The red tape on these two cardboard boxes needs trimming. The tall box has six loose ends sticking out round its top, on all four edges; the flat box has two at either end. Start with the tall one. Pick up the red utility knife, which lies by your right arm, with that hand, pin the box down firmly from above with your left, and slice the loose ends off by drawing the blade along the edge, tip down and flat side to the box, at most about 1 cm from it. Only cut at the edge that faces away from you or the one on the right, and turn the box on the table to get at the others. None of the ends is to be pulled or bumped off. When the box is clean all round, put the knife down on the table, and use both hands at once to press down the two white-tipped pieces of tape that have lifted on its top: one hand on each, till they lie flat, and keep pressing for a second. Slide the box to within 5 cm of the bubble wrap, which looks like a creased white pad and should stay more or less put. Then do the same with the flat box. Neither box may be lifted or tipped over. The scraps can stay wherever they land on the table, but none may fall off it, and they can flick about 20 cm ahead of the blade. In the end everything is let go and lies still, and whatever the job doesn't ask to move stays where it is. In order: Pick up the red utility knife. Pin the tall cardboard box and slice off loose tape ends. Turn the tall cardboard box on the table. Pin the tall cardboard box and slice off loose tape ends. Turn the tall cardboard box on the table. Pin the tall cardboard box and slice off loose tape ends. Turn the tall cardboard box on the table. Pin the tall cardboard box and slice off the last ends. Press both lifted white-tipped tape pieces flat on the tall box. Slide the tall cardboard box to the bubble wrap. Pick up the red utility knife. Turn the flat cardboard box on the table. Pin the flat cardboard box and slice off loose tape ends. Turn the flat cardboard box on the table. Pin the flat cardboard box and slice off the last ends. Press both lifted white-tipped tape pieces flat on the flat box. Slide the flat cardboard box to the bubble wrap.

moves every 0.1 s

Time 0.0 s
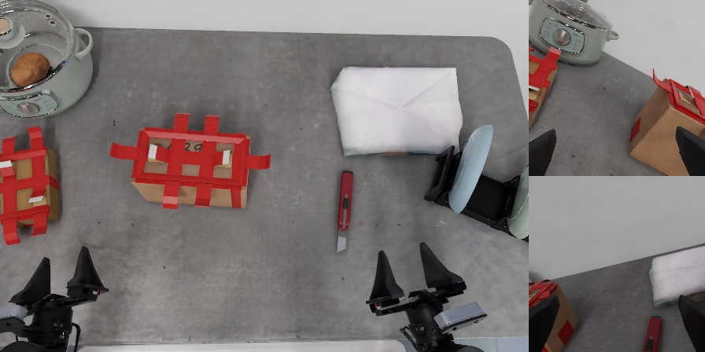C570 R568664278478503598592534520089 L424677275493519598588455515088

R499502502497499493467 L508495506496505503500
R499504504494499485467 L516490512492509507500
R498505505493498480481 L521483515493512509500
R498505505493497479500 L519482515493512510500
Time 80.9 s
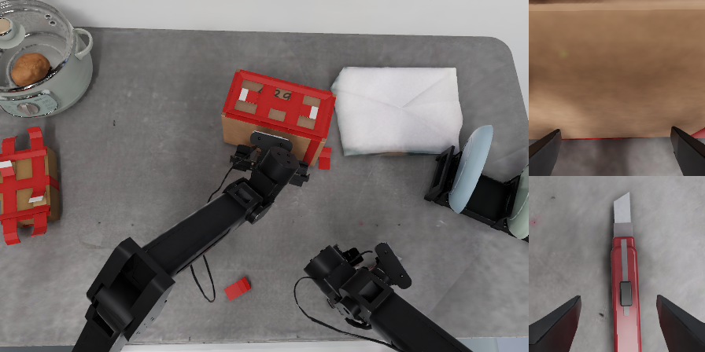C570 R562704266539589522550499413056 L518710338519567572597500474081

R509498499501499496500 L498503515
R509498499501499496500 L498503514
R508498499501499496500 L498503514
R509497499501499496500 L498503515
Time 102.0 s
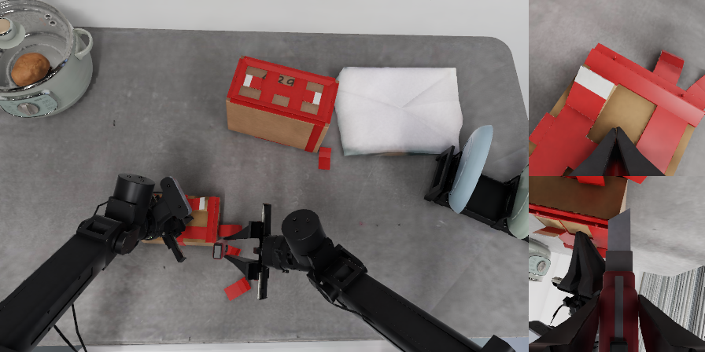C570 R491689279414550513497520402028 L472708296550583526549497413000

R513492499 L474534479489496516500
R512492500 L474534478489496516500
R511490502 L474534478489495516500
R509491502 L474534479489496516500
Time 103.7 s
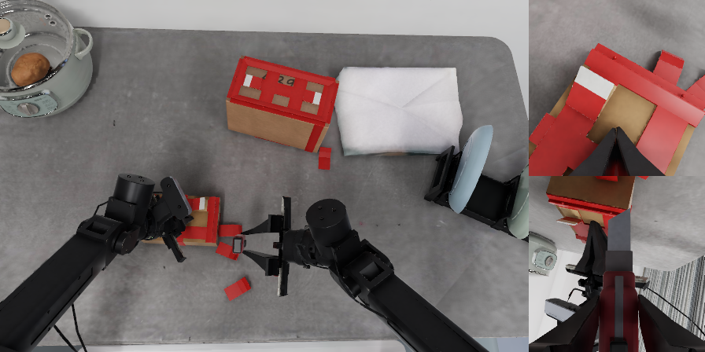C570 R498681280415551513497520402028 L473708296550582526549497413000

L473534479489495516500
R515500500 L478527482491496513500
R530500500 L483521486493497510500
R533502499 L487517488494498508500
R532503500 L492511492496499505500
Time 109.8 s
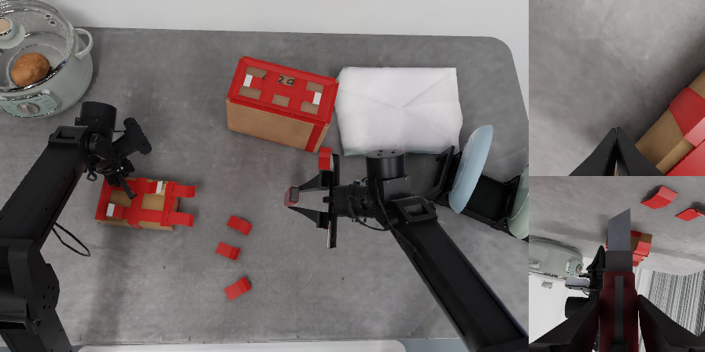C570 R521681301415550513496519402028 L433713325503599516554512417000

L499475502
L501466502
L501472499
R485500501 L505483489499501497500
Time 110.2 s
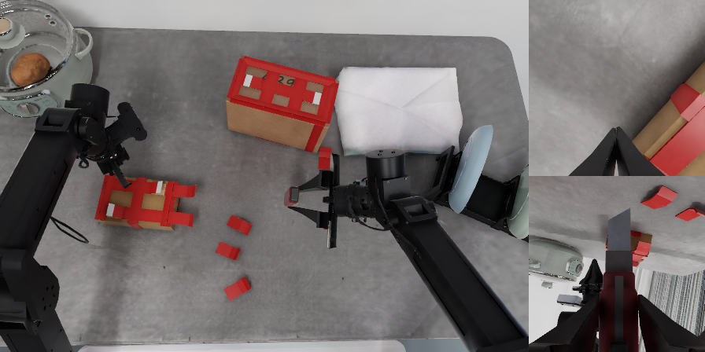C570 R520681301415550513496519402028 L433702327503599517553513416000

R470500503 L510491482500502492500
R467500505 L511493483501502490500
R468500508 L513496483502502488500
R466499509501503500490 L515498479503503487500
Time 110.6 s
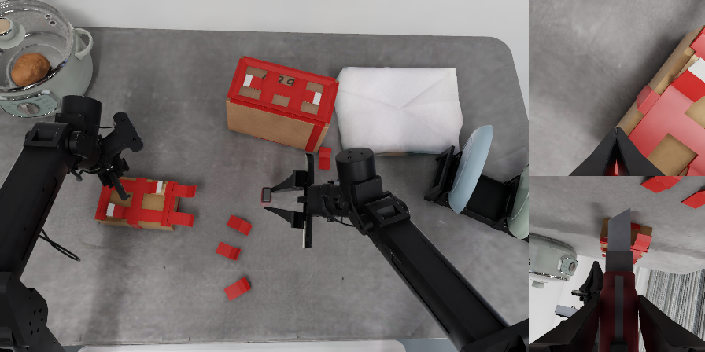C570 R508682301414550512498518402028 L438700320517597518553507415000

R469499509501503500490 L516498480503503487500
R468498509501503500490 L516497481504503486500
R468498509501503500490 L516498481504503486500
R470499509501503500490 L515497482503503487500
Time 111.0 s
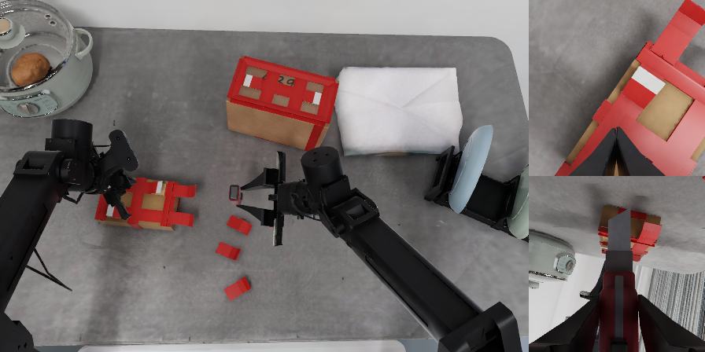C570 R495682301415551512497519402028 L444699312534592522550502414000

R481499507 L510498489502502492500
R485499507 L508498491502501493500
R485498507 L507499490502501493500
R485498507 L507499490501501493500
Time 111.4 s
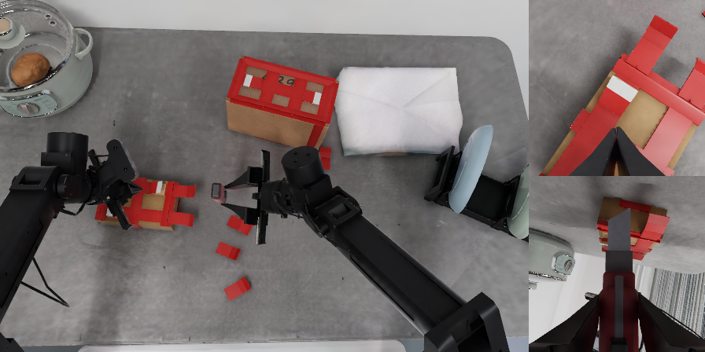C570 R488682302415551512497519402028 L447698309543587524549500413000

R487499506 L506499492501501495500
R490499506 L506499492501501496500
R491499506 L505499493501501496500
R492498506 L504499494501501496500
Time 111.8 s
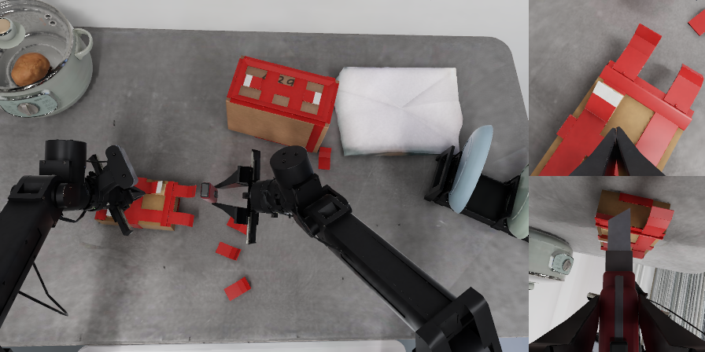C570 R484682302415551512497518402028 L449698307548584525548499412000

R492499506 L504500494500501496500
R492499505 L504500494500501497500
R494499505 L503500494
R497498505 L502500496
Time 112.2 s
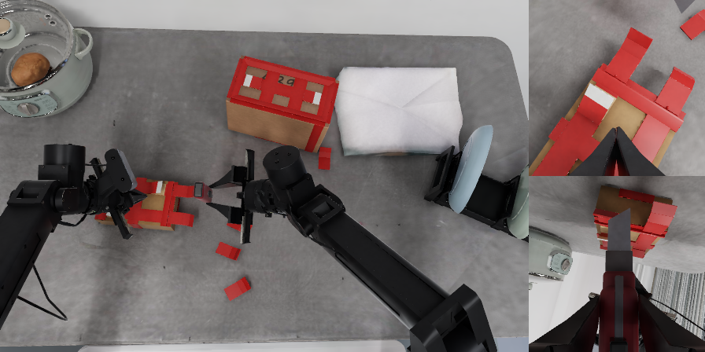C570 R482682302415551512497518402028 L450698305550583525547498412000

R499498505 L501500498
R499499505 L501500498
R499499505 L501500498
R499499505 L501500497
R499499503 L500500498
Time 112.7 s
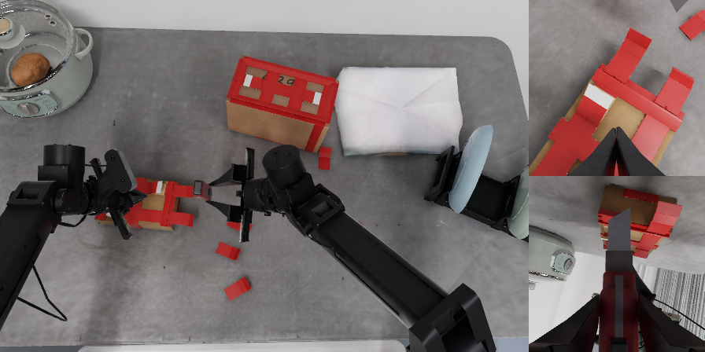C570 R482682303415551514495519402028 L450697305550583525547498412000

R500499502
hold
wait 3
L499511501500501499500
L498522502501503499500
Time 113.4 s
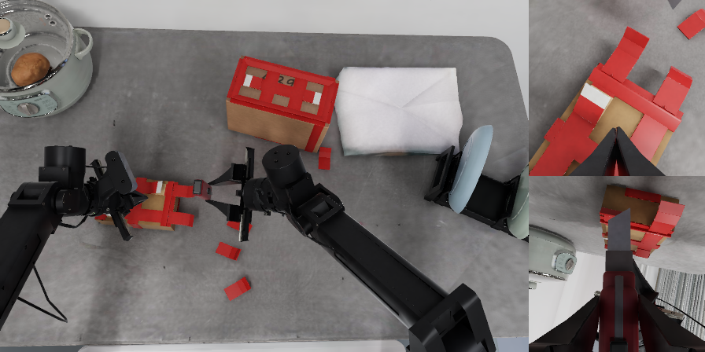C570 R482682304415551514495519402028 L450700305551582524546497411000

R492501513 L498523503
R484502525500501500490 L499517503
R484503524 L500510504
R484506522499502499490 L494516498498500503500
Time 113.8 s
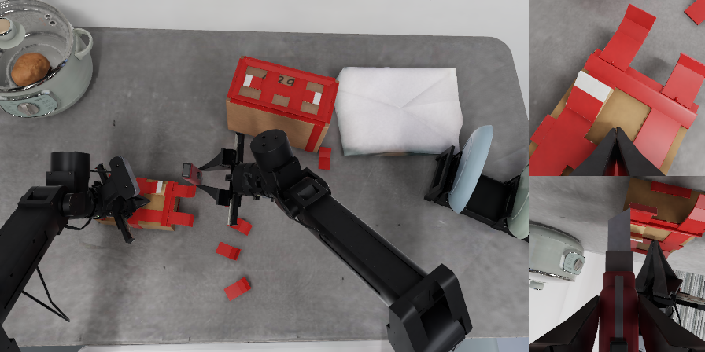C570 R476682312415550516494520402028 L449706305552582523545497411000

R482508522 L489523492494499507500
R481516517 L483529486491497512500
R481522510 L476537480488496517500
R483523504 L476535482489496516500
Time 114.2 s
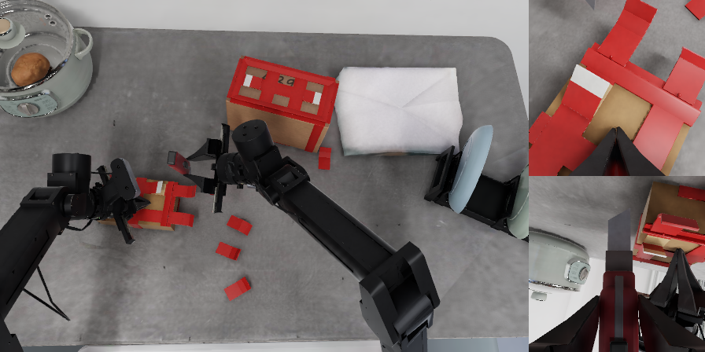C570 R468689318416551516493519402028 L449707304552582523545497411000

R484521502 L476532483489496516500
R488514496 L476531483490496516500
R492509491 L476532483490496516500
R495503486 L476532483489496516500
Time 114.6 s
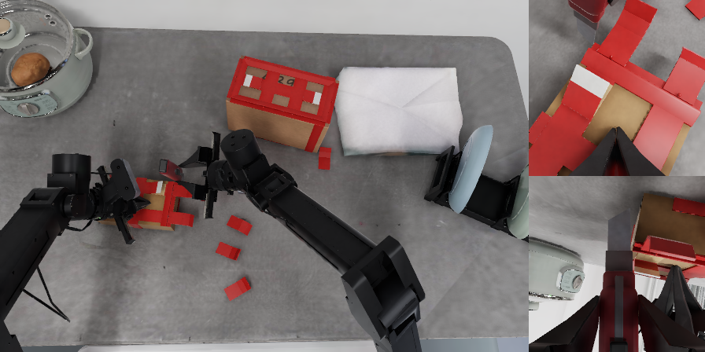C570 R464695316416552516493519402028 L449707304552582523545497411000

R497500483 L476531483489496516500
R497496482 L476531483489496516500
R497497481 L476532483489496516500
R496498479 L476532483489496516500
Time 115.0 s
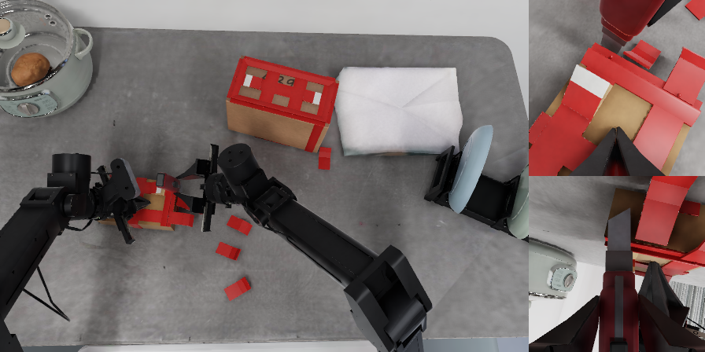C570 R464695309416552516493520402028 L449707304552582523545497411000

R497499480 L476531483489496516500
R498498482 L476531483490496516500
R498498483 L476532483490496516500
R498498482 L476532483489496516500
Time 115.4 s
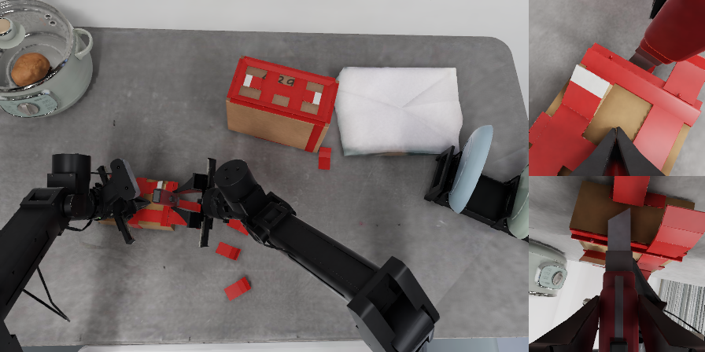C570 R463695302416552516493520402028 L449707304552582523545497411000

R498498482 L476531483489496517500
R498498482 L476531483489496517500
R498498482 L476532483489496517500
R497498479 L476532483489496516500
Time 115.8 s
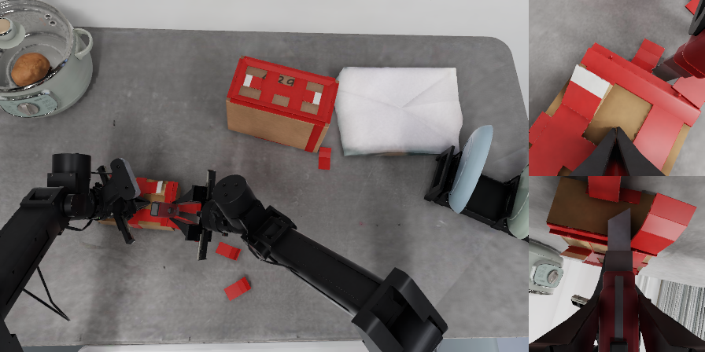C570 R463694296416552517493520402028 L449707304552582523545497411000

R496498477 L476531483490496516500
R499498481 L476531483490496516500
R502498483 L476532483489496516500
R512490487 L476532483489496516500
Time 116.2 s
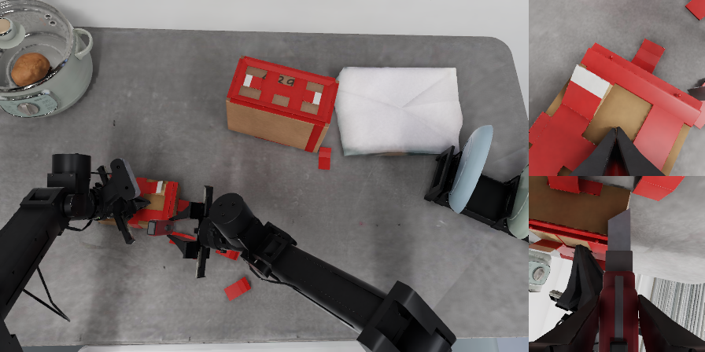C570 R463694288416552516494520402028 L449707304552582523545497411000

R520484491 L476531483489496516500
R517486495 L476531483489496516500
R514489498 L476532483489496517500
R512491498 L476532483489496517500
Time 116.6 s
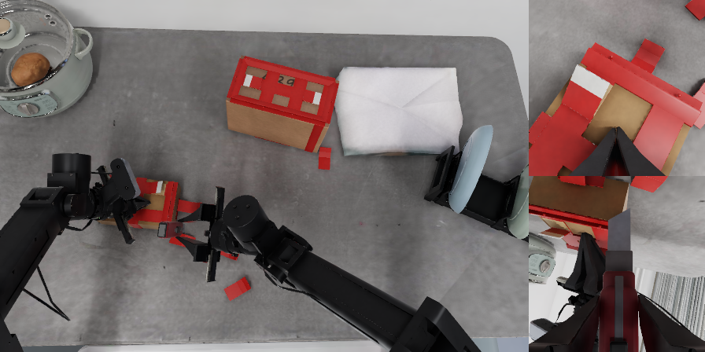C570 R468688287416551517492520402028 L449707304552582523545497411000

R511489498 L476532483490496516500
R509491499 L476531483490496516500
R508493498 L476531483489496516500
R507494498 L476532483489496516500
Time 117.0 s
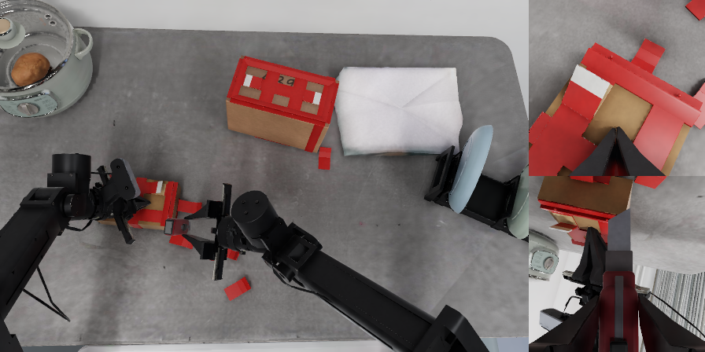C570 R471685288416551517492520402028 L449707304552582523545497411000

R506493499 L476532483489496517500
R506494499 L476531483490496517500
R506493499 L476532483489496516500
R504493498 L476532483489496516500
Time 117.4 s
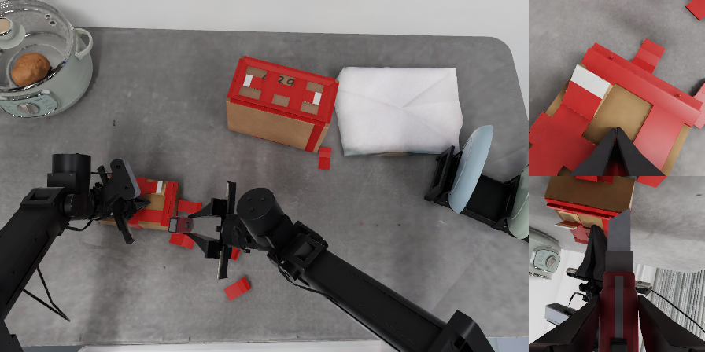C570 R473683288416551517492520402028 L449707304552582523545497411000

R502496498 L476531483489497517500
R501498498 L476531483490497517500
R501498498 L476532483490496516500
R501499498 L476532483490496516500
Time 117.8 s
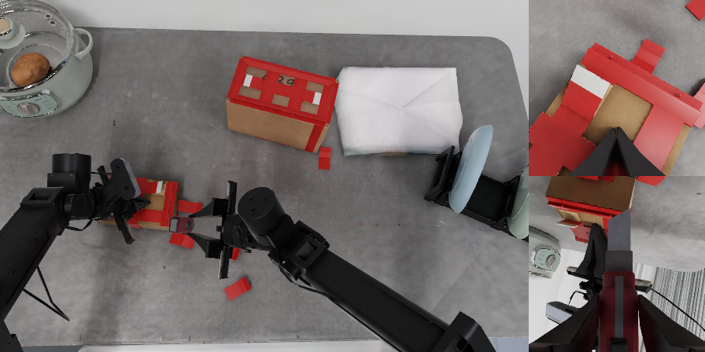C570 R474682288416551517493520402028 L449707304552582523545497411000

R501498498 L476532483489496516500
L476531483489496516500
L476531483489497517500
L476532483489497517500
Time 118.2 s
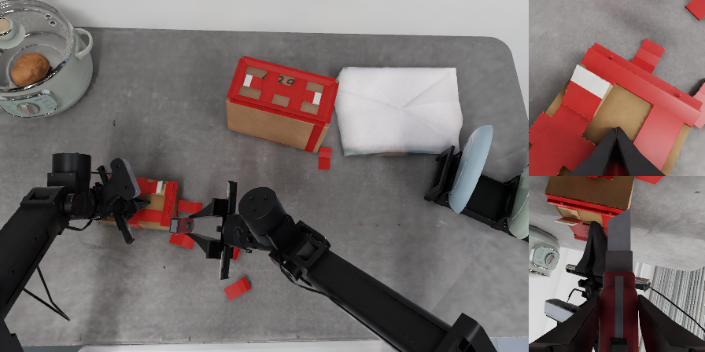C570 R474682287416551516493520402028 L449707305552582523545496411000

L476532483490496516500
L476532483490496516500
L476531483490496516500
L476531483489496517500
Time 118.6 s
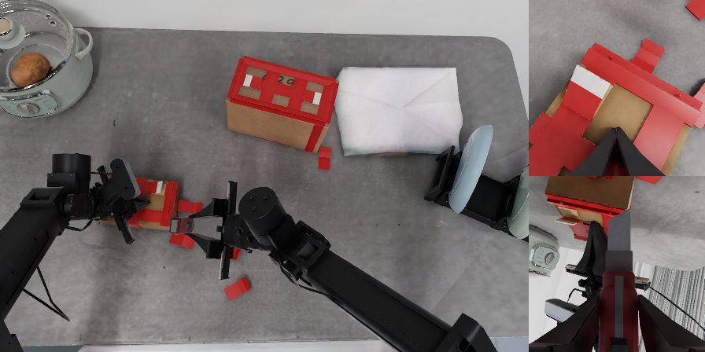C570 R474681287416551516493520402028 L449707305552582523545497411000

L476532483489496517500
R512506497499500491490 L480525486491497513500
R524511495499499483490 L485518490494498510500
R532514494499499478490 L490512492495498506500
R534515494500499477490 L495508494497499503500
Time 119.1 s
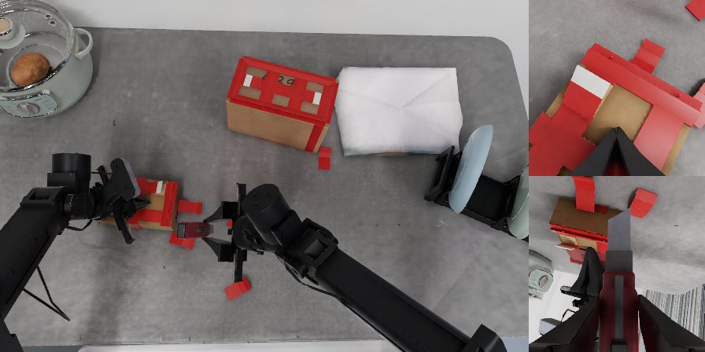C570 R482684286427567514499520402028 L449707305552582523545497411000

R535516493500499477490 L498497496497500502500
R535516493499499477490 L500486497498500500500
R535515493499498476490 L496477496498498501500
R536515492499498476490 L494469500500496501500
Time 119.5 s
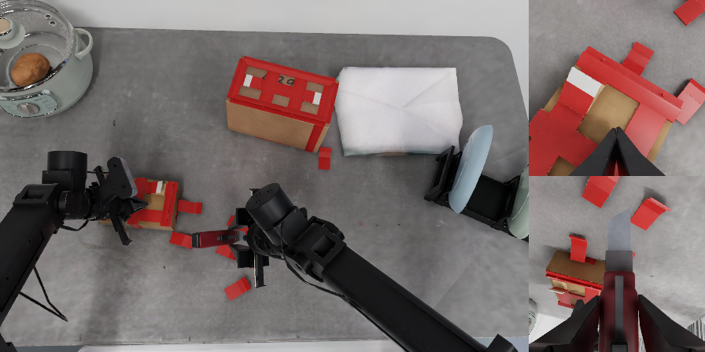C570 R494689283448584512507519402028 L449702303552583521546494411000

R537515492500498476490 L490477500500492501500
R537515492499499476490 L486488498500488502500
R537514493500499476490 L484496497499487503500
R537515493499498476490 L484498498499488502500
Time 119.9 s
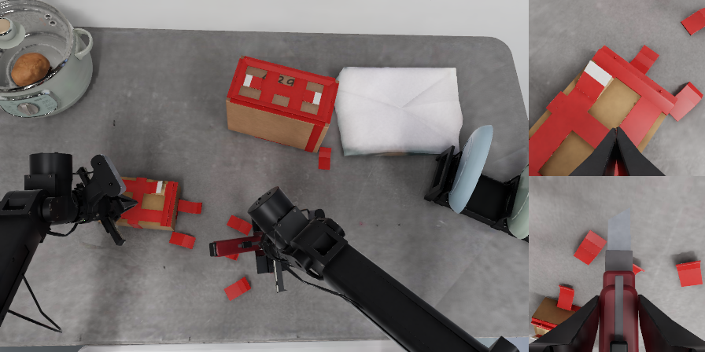C570 R507693281472595512514516402028 L445696301548583527556494418000

R537515492499498475490 L484498500500488502500
R537514492499498475490 L484498500501488502500
R538513492499498475490 L485498501501489503500
R539512492499498475490 L486498501500489503500
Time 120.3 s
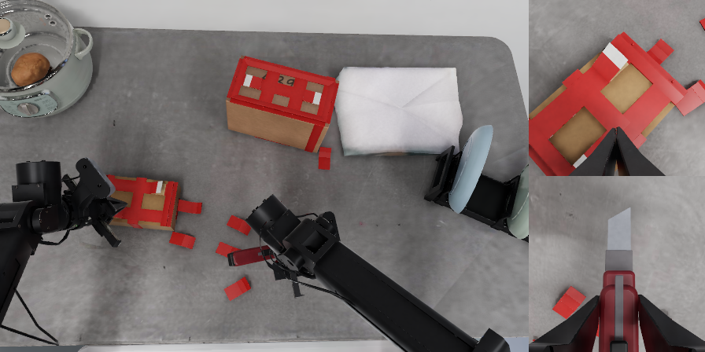C570 R520698279499599511521511403028 L440696300543584533567495426000

R539512492500498475490 L487498501500490502500
R539512491500498474490 L486498500501490502500
R540512491499498474490 L487498501501491502500
R540510492499498474490 L488498501501492502500
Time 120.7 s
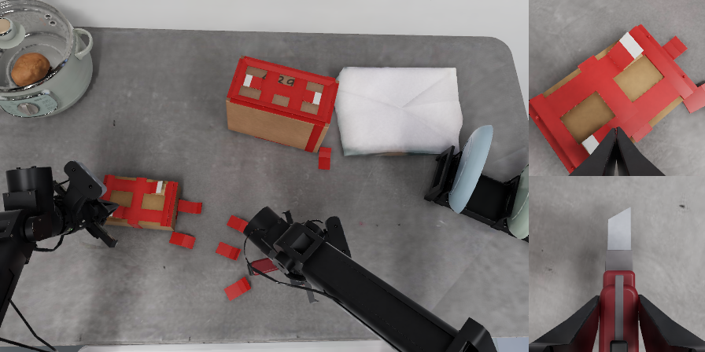C570 R532703276526596511526504404028 L437695299539584537574495433000

R539512493499498475490 L490499501501492502500
R536514493500498475490 L490499501500493502500
R526521495500499483490 L490498502501493502500
R516526497501499490490 L490498502501493502500
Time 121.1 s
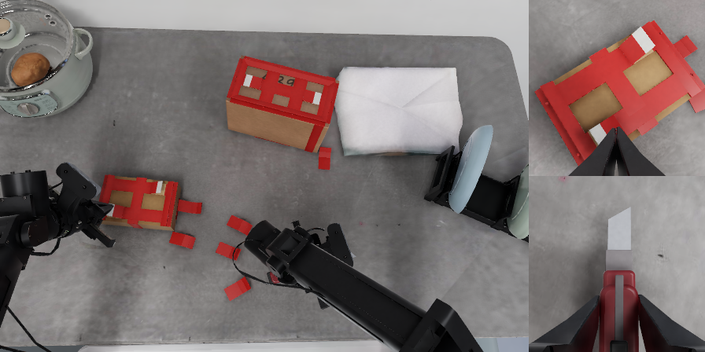C570 R542710274546588511529497404028 L434694299535585540579496439000

R508523500501500495490 L490498501501493502500
R505518501501500497490 L489499501501493502500
R505509501501500497490 L492499502501495502500
R506502500501499496490 L495499503501497502500
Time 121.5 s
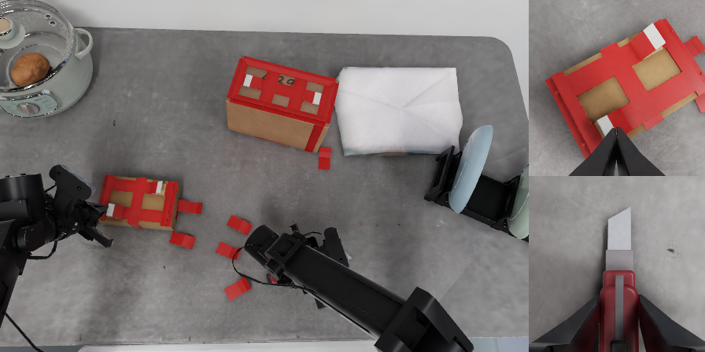C570 R542717274546588512529498404028 L432694298532585542583496444000

R507499499500499496525 L496499503
R507499500501500496525 L496499503
R507499499500500496520 L497499503
R507498499500500496500 L497499503
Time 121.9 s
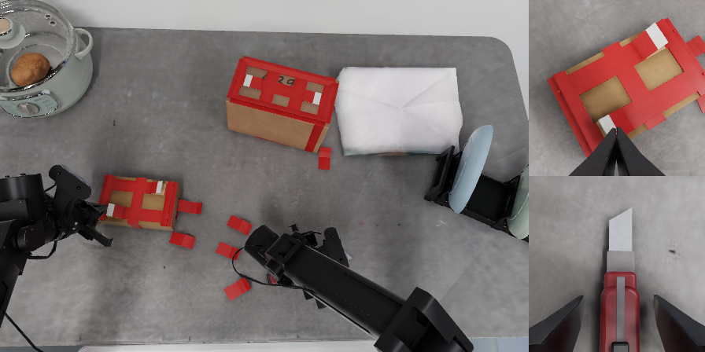C570 R542717275547587513529498404051 L432694299532585542583497444000

R506499499500500496500 L498499502
R504499499 L499499501
R502500499
R499485499
